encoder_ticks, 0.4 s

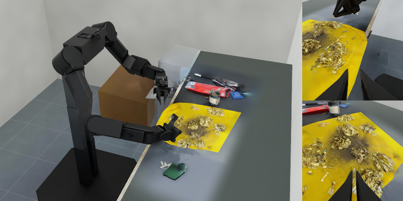R joints -43 25 39 -53 -33 47 13, 586 -124 65, 48 77 -43, 85 -52 2, 6. L joints 18 -31 -25 89 41 -46 -33, 419 95 74, 33 -83 -44, -93 -38 2, 20. Camera 899 -1475 1213, -27 78 -56, 94 33 0
1553,2328,2495,1450,1673,2580,2195,6,2253,1698,1766,3065,2512,1522,1669,20

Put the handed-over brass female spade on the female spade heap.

1544,2316,2486,1490,1677,2555,2194,1,2228,1686,1786,3108,2513,1538,1670,22
